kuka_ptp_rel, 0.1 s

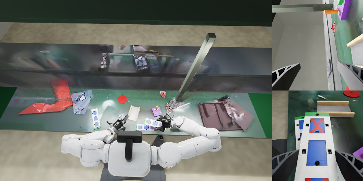R joints -6 -17 -47 -96 48 -17 28, 315 -212 80, 17 73 -67, 97 -23 0, 62. L joints 67 -37 -2 -96 39 18 45, 374 63 134, 77 -64 0, -1 -1 -100, 77. Camera -96 -41 1377, 51 2 -86, 3 -100 -1

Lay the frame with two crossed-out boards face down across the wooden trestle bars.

R: GRIP(46.9)
L: PTP_REL {A1 -5.29, A2 -0.45, A3 6.93, A4 -0.01, A5 -3.90, A6 1.68, A7 2.65}
L: GRIP(76.5)
